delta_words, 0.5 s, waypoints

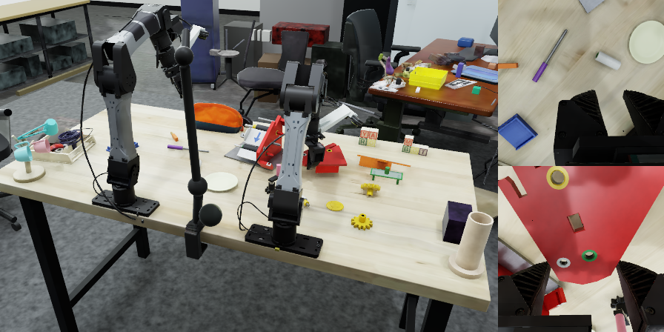R 185 688 1270, -5 100 3, 33 5 -94, 86. L -210 487 1344, 32 95 5, 37 -8 -93, 37. Camera 740, 0 49 87, 100 0 0

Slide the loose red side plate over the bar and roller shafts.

R left 40 up 88 tipaway 13 ccw 4 tipright 6 close 41 L right 0 open 1
